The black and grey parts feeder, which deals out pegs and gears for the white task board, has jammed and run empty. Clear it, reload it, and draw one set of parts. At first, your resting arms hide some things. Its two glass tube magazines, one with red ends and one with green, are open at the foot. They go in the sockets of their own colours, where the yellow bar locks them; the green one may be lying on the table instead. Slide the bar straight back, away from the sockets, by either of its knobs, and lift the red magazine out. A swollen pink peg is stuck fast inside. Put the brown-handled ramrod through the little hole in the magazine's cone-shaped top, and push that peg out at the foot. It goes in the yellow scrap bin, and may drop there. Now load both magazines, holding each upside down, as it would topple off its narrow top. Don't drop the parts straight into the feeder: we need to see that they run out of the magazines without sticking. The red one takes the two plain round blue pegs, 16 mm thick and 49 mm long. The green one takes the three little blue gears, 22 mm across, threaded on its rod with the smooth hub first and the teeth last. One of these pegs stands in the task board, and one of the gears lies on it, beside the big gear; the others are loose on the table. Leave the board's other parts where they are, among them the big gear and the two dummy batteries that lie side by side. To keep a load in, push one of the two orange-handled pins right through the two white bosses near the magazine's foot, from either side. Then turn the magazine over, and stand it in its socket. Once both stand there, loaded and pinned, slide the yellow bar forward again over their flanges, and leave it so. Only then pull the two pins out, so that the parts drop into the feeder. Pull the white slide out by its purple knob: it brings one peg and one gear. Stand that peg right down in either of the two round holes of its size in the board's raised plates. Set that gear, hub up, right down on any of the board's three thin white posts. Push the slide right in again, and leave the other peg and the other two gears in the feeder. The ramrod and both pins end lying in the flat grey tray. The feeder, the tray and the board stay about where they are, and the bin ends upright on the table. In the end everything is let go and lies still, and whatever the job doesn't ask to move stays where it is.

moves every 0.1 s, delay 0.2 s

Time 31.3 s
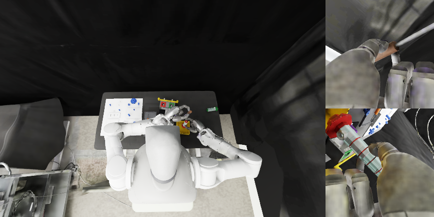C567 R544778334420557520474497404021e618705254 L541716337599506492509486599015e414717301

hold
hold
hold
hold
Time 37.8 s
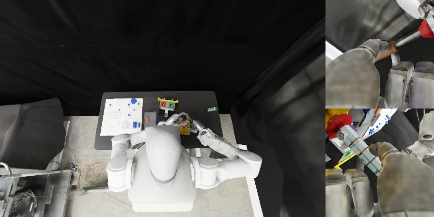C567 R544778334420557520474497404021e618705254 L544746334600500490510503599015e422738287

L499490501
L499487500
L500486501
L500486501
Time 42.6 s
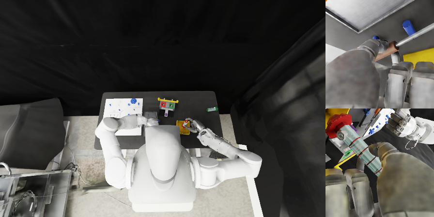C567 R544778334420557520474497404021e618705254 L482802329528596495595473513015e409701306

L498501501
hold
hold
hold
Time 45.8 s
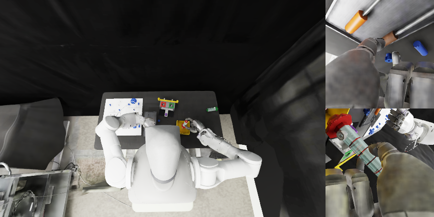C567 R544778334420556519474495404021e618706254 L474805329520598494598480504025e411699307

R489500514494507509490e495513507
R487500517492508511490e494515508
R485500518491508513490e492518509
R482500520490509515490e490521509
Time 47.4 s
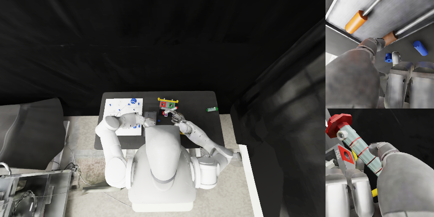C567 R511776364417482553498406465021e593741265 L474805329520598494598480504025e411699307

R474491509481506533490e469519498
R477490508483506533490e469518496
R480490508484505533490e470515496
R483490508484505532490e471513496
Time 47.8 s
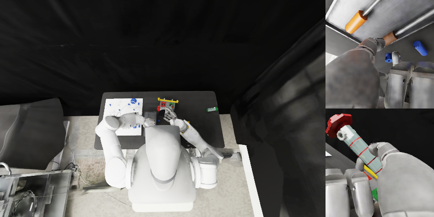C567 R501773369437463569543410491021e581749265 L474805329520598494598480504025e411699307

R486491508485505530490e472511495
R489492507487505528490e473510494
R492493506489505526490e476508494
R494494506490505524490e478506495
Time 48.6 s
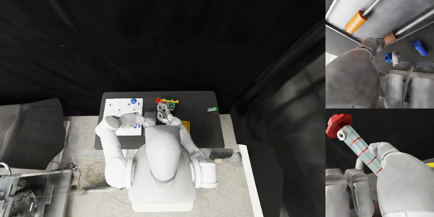C567 R492767375482460590595469505021e560757261 L474805329520598494598480504025e411699307

R499500501498502506490e495501499
Re498500500
hold
hold
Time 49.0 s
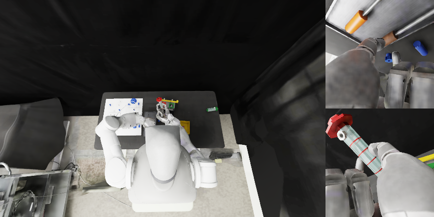C567 R492767375490463592598481503021e557758260 L474805329520598494598480504026e411699307

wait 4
L500498504500496499500e496501498
L498495515501487495500e486504492
L491491531502474490500e473509482
L474486546504463487500e463510473
L449481558506455487500e457509464
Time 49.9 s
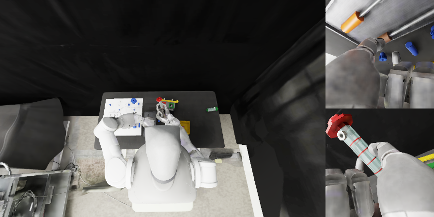C567 R492767376490463592598481503021e557758260 L474804334526596499595474518026e407700304

L421476563507450488500e455505456
L394473559509448491500e456501451
L376469546510450495500e462495450
L369465530510454497500e468490452
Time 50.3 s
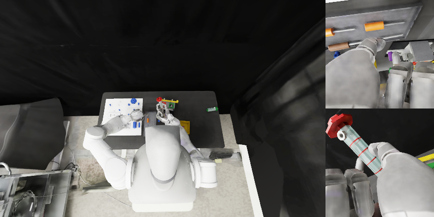C567 R492767376490463592598481503021e557758260 L448794360534589531557454568026e390703289

L378465516509462499500e476487458
L403469505507471501500e484488468
L442480499505483501500e491492481
L478493498502494500500e497497493
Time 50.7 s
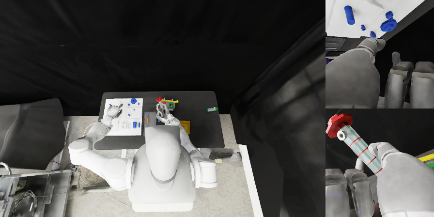C567 R492767376490463592598481503021e557758260 L397779372509581558507442581026e377699271

L496499500
hold
hold
hold
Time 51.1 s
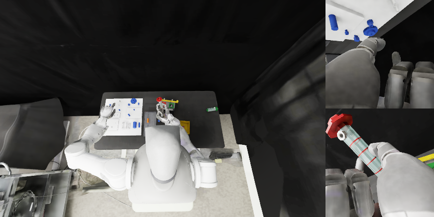C567 R492767376490463592598481503021e557758260 L387776372503580561499439580026e375698267

L509505500499500499500e501502502
L532518500495501496500e505510507
L563533497490502493500e510520512
L591545489485503490500e515530515
L612549477481505488500e520538514
L623546465479505486500e525544511
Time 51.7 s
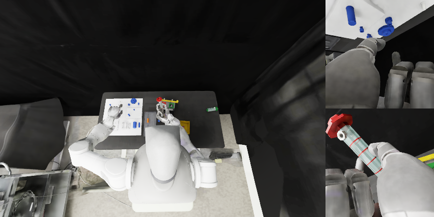C567 R492767376490463592598481503021e557758260 L406786371510585551496449586026e378704270

L625536454479505486500e529546505
L620524447479505487500e531546499
L605511447481505488500e530542494
L585501453485504489500e527535491
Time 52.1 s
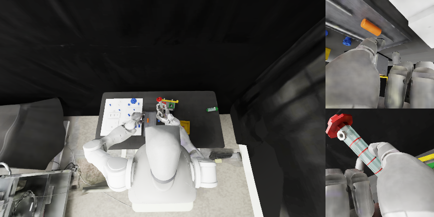C567 R492767376490463592598481503021e557758260 L458802355530593522496478597026e389721274

L561496463488503492500e522526490
L535496478493502496500e513515493
L513498492e505506497
hold
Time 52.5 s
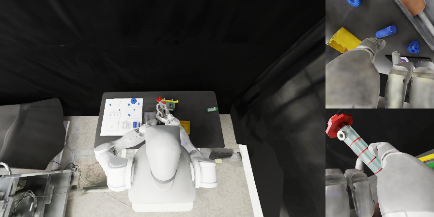C567 R492767376490463592598481503021e557758260 L490803337543590501500499600026e399734271

hold
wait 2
L499507500
L500512500
L501513499
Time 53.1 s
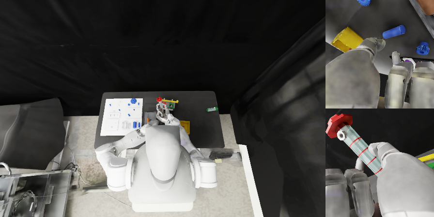C567 R492767376490463592598481503021e557758260 L491803336544590500500500600026e400736270

L501507500
L501506500500500500492
L501509500500500500492
L501510499e506507494
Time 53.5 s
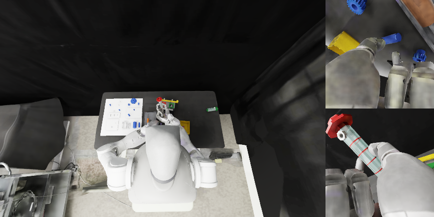C567 R492767376490463592598481503021e557758260 L491807336544590500500500600025e402737270

L501508499e505507493
L501508498
L500506500
L500505500
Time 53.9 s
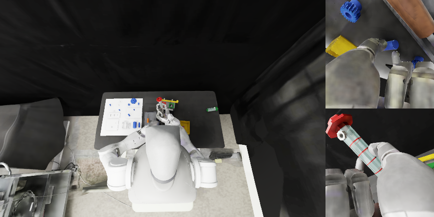C567 R492767376490463592598481503021e557758260 L491811336543590500500500600020e403739268

L501505500
L501503499
hold
L501500500500500499481
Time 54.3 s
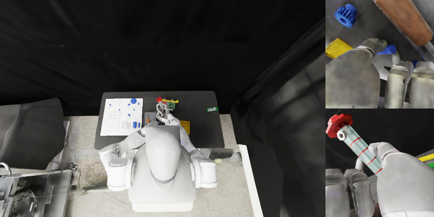C567 R492767376490463592598481503021e557758260 L491813336543590500500500600020e404740268

L501500500500500499481
L500500500500500500490
L500500500500500500490
L500500500500500500490
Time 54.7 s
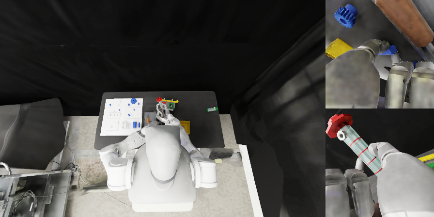C567 R492767376490463592598481503021e557758260 L491813336544590500500500600013e404740268

L500494500
L500488500
L499486501
L499488501
L499494501
Le501503496
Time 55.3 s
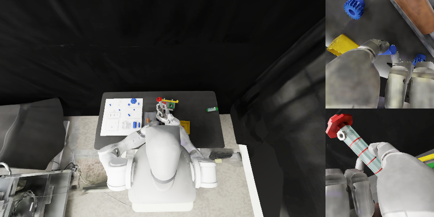C567 R492767376490463592598481503021e557758260 L492809336544590500500500600013e403739268

Le502503496
hold
hold
L494496504500501501490e496496503
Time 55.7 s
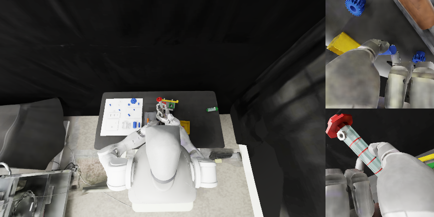C567 R492767376490463592598481503021e557758260 L491808336544590500500500600013e402739267

L476485517501504505490e485484510
L453469531503507510490e472468517
L434452540504508513490e463452518
L423439540503508515490e460442513
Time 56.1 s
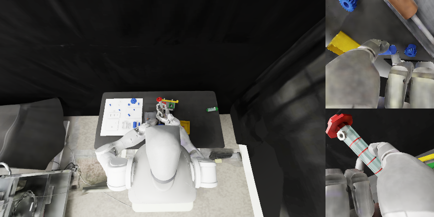C567 R492767376490463592598481503021e557758260 L484803341539592499505499600013e398733270

L419429533502506515490e462437503
L423425522501502514490e466439493
L432430511500500511490e473447485
L449443502499499507490e481460483
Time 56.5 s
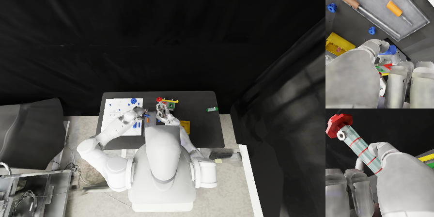C567 R492767376490463592598481503021e557758260 L453776355519598499515498599013e383711274

L470466499500499504490e490478488
L489487500e497492495
L498498500
hold
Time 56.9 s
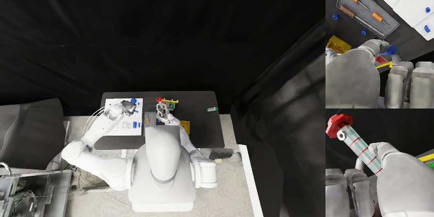C567 R492767376490463592598481503021e557758260 L435757356510599498515500599013e375696268

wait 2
L504500502500501501490e502501504
L517499508501505502490e506503515
L534496515503510505490e513503529
L548491521506515508490e521499541
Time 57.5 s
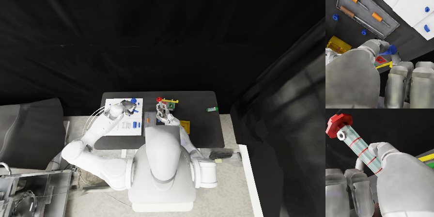C567 R492767376490463592598481503021e557758260 L437757357509600498517500599013e377696271

L557486526509519512490e529492549
L561480527511521516490e536482554
L561473528514522521490e543471553
L554467529517521525490e548462547
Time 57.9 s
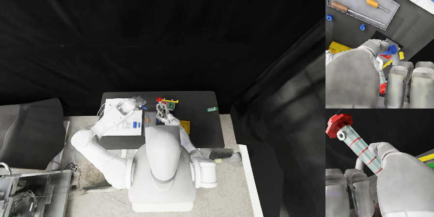C567 R492767376490463592598481503021e557758260 L457753366494600508540495592013e386693287

L545463528518518526490e549456537
L535461526519515526490e548454526
L526462522518512523490e542458516
L518468517514509518490e532467508
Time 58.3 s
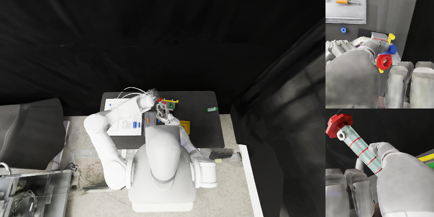C567 R492767376490463592598481503021e557758260 L477740378465586537566495575013e405678305

L510479510509505511490e520481503
L504492504504502504490e508493501
L501498501
hold
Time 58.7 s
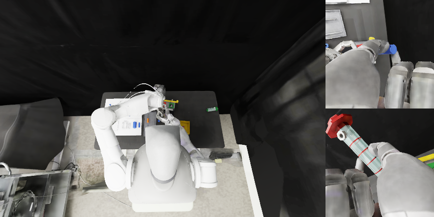C567 R492767376490463592598481503021e557758260 L483729384452568555574498567012e417666309

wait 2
L501504500
L502507499
L502508498
L501507498
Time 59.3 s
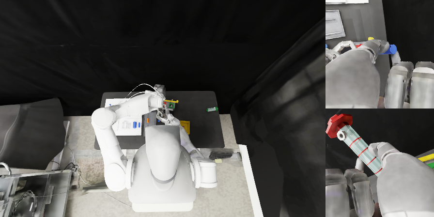C567 R492767376490463592598481503021e557758260 L484729384452568556575498567012e418666309

L501506499501500500490e504497501
L501505499e505496501
L502504499
L502505499
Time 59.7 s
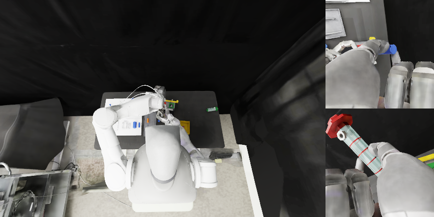C567 R492767376490463592598481503021e557758260 L484732384452568556575497567012e418667310

L502504499
L501504499
L500504499501499500490
L501504499
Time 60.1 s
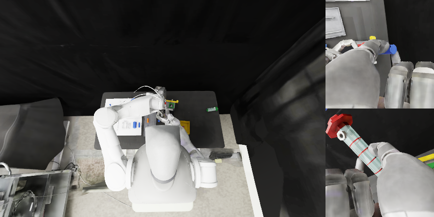C567 R492767376490463592598481503021e557758260 L485734383452567556575497566012e419667310

L501504499
L501503499
L501503499
L501504499
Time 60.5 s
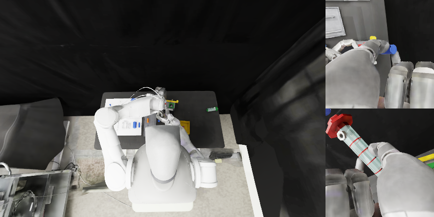C567 R492767376490463592598481503021e557758260 L485735383452567557574497567012e420668310

L501504499
L501503499
L500503500e503497500
L500503500
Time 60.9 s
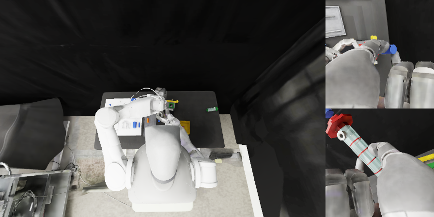C567 R492767376490463592598481503021e557758260 L485737383452567557574496567012e420669311

hold
hold
hold
hold
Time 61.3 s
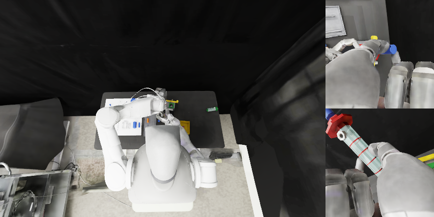C567 R492767376490463592598481503021e557758260 L485738383452567557574497567012e421668311

L501503499501500500490
L502507498
L502509498
L501508498
L501507498
L502508498
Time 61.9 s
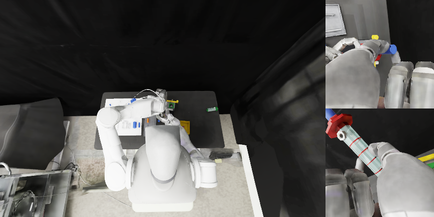C567 R492767376490463592598481503021e557758260 L486740382452567557574496567012e421670311

L502508498
L501507499
L500505499
L500502499
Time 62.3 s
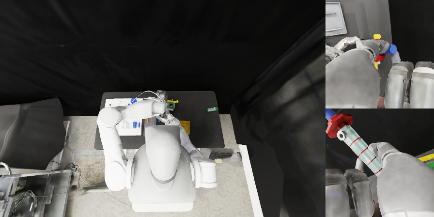C567 R492767376490463592598481503021e557758260 L487743381452567557574496567012e422671312

hold
L500500500501500500520
L500500501501500500520
L500500500500500500515
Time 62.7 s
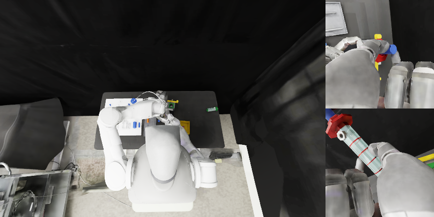C567 R492767376490463592598481503021e557758260 L487744381452566557574496567013e422672312

hold
hold
hold
hold
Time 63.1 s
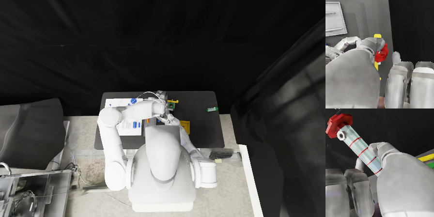C567 R492767376490463592598481503021e557758260 L487744381452566558574496567027e422672312

L499494502
L498489503
L497486503
L497486503
L498490502
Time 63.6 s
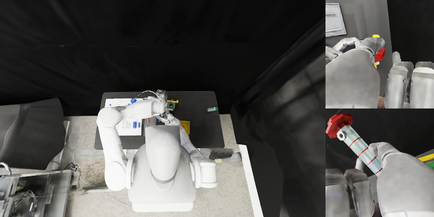C567 R492767376490463592598481503021e557758260 L486741382452566558574496567027e421671312

L499496501
hold
hold
hold
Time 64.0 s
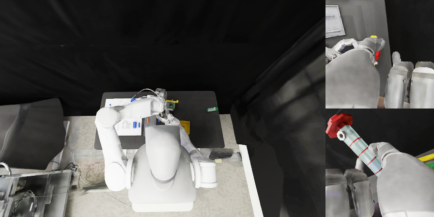C567 R492767376490463592598481503021e557758260 L486738382452566558574496567027e420669311

L497503499497498498500e497502499
L487510498491493492500e488506497
L476518496483487483500e477512494
L468521495479483476500e468517489
L465519495478480473500e464519486
L466514496479480471500e465519483
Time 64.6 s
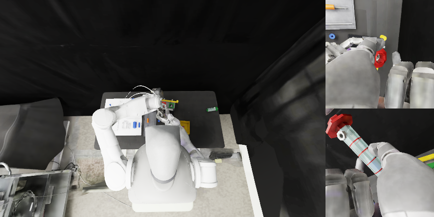C567 R492767376490463592598481503021e557758260 L479743381459583538563496577027e414672309

L470507498483482472500e469516482
L474502500489485478500e475512484
L484500501494490487500e485508489
L493501500497496495500e495503496
